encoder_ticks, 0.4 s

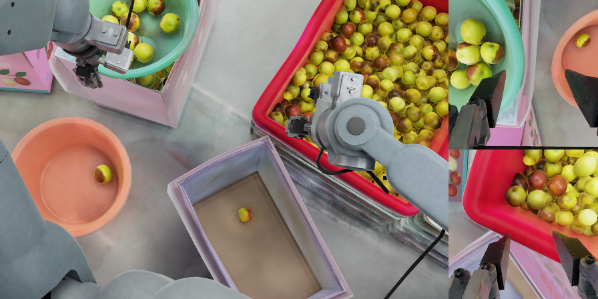R joints 13 58 -64 102 143 -30 59, 443 18 319, 15 26 -95, 30 -93 -20, 44. L joints 104 56 -16 -103 -62 0 27, 387 413 342, 5 -2 -100, -99 -15 -5, 57. Camera 105 27 1444, 21 10 -97, 42 -91 0
2195,2713,1318,3208,3680,1704,2725,44,3233,2682,1860,871,1341,2044,2354,57

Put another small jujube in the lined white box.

2177,2729,1294,3085,3640,1678,2630,45,3365,2716,1764,1031,1396,1978,2427,57
